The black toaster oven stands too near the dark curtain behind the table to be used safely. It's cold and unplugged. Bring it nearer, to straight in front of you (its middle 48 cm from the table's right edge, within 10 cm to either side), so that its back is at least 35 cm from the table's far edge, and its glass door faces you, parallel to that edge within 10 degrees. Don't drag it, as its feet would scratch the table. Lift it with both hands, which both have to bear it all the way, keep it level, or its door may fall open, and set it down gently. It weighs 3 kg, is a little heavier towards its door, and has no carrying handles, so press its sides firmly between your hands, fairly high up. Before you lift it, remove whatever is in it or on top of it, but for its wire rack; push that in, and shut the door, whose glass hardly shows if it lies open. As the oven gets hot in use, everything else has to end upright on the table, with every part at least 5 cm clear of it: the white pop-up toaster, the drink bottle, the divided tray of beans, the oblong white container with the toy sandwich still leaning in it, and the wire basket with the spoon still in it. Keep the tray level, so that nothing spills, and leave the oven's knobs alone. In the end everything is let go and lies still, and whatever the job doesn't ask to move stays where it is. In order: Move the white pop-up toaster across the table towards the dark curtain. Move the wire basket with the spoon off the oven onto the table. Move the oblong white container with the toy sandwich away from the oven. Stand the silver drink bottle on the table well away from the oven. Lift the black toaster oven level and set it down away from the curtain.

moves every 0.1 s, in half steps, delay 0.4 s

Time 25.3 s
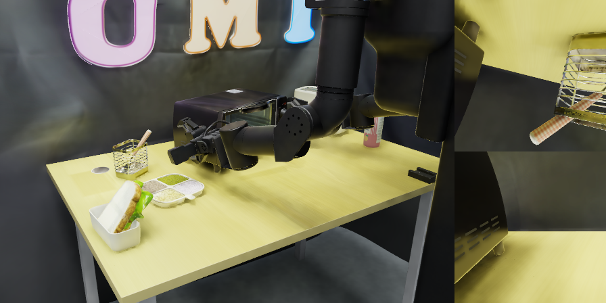C520 R549609636416527548515595472102e645559551 L463609574447528580467406510106e547562472

R476516496504494498500 L508502529502512498500
R476504494500496500500 L508500523500510498500
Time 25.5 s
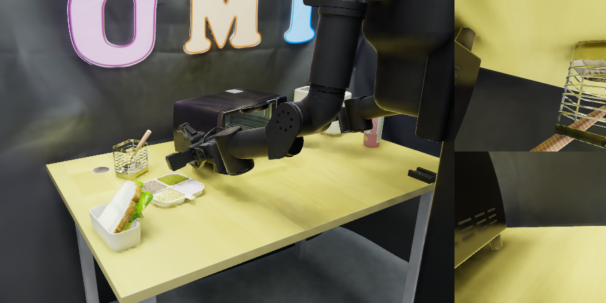C520 R547613638416526547515595473102e642556556 L462614577449525582468406509106e542561475

R477500488 L510498523502510496500
R479498488498496500500 L510498521502510496500
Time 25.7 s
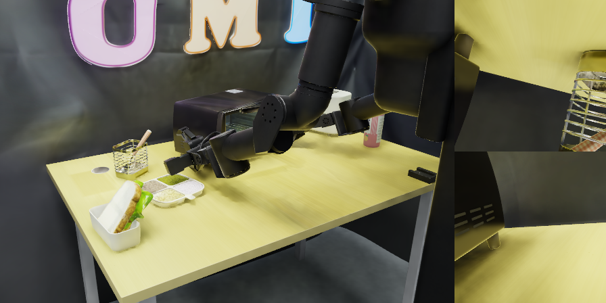C520 R544616639415524547512596474102e639553561 L462617580452524584468406509106e536559477

R487500491 L509498517500506498500
R487498491 L509496513
